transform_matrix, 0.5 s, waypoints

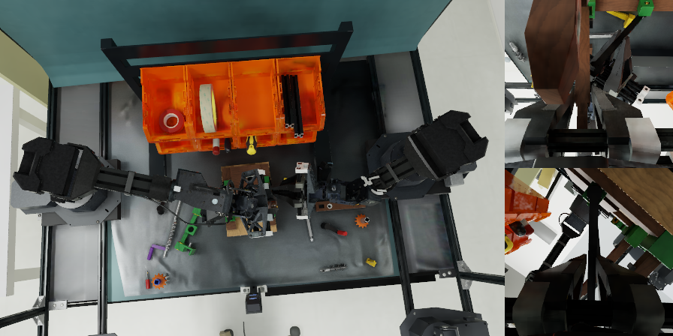R -54 -79 112, 16 96 -22, -79 -1 -61, 7. L -104 -65 198, 1 -50 -86, 100 3 0, 15. Camera -198 -10 1043, 22 -1 -98, -8 -100 0
right matrix: 0.586 -0.795 0.158 -0.054 -0.274 -0.011 0.962 -0.079 -0.762 -0.607 -0.224 0.112; gripper: 0.007
left matrix: -0.032 0.999 0.013 -0.104 0.863 0.034 -0.504 -0.065 -0.504 -0.005 -0.863 0.198; gripper: 0.015

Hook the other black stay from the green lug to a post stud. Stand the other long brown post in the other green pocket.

right matrix: 0.650 -0.741 0.167 -0.062 -0.265 -0.015 0.964 -0.080 -0.712 -0.671 -0.206 0.110; gripper: 0.000
left matrix: -0.032 0.999 0.016 -0.104 0.864 0.035 -0.503 -0.065 -0.503 -0.003 -0.864 0.198; gripper: 0.000
